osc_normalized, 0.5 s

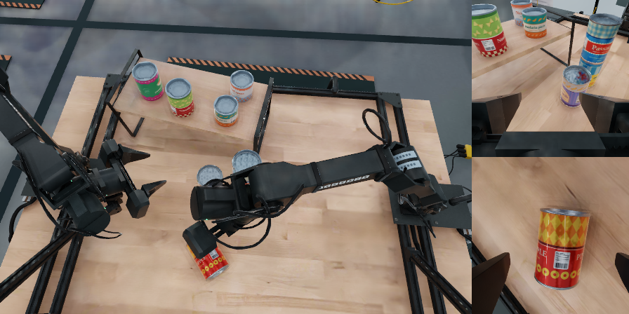R -142 68 136, -15 39 -91, 64 -66 -39, 79. L -9 225 166, 55 -70 -47, -79 -62 0, 79. Camera -283 20 810, 45 2 -89, 7 -100 2

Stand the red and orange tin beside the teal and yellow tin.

[0.011, 0.026, -0.137, -0.136, 0.216, 0.008, -1.00, 0.010, 0.072, 0.028, 0.003, -0.007, -0.012, -1.00]
